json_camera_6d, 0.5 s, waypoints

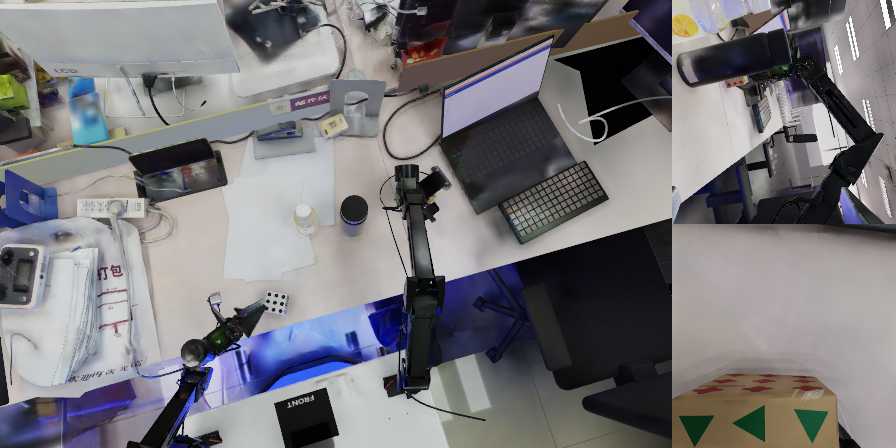R 251 -82 1457, 39 -10 92, 56 82 -14, 61. L -186 204 1239, 76 -62 16, 19 -2 -98, 87. Camera 1444, 0 -20 -98
{"right": {"position": [0.251, -0.082, 1.457], "rotation": [0.734, -0.568, -0.372, 0.559, 0.816, -0.145], "gripper": 0.061}, "left": {"position": [-0.186, 0.204, 1.239], "rotation": [-0.617, -0.780, -0.103, 0.192, -0.022, -0.981], "gripper": 0.087}}

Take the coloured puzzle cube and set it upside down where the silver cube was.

{"right": {"position": [0.255, -0.076, 1.457], "rotation": [0.725, -0.575, -0.379, 0.551, 0.815, -0.180], "gripper": 0.087}, "left": {"position": [-0.186, 0.204, 1.239], "rotation": [-0.617, -0.780, -0.102, 0.191, -0.023, -0.981], "gripper": 0.088}}
